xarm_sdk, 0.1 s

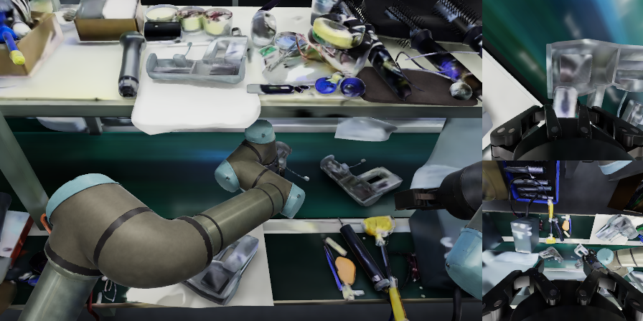R 372 -360 428, 48 0 -88, 0 100 -1, 87. L 676 -141 37, 4 -20 -98, 77 -62 16, 46. Camera -4 -4 952, 68 -3 -73, -2 -100 2
right.set_servo_cartesian([371.7, -359.9, 427.8, -179.7, 28.9, -179.6])
right.set_gripper_position(846)
left.set_servo_cartesian([675.7, -140.8, 36.7, 170.6, 7.4, 50.1])
left.set_gripper_position(450)

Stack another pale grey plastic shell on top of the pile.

left.set_servo_cartesian([607.7, -133.9, 67.2, 169.6, 2.6, 70.1])
left.set_gripper_position(57)
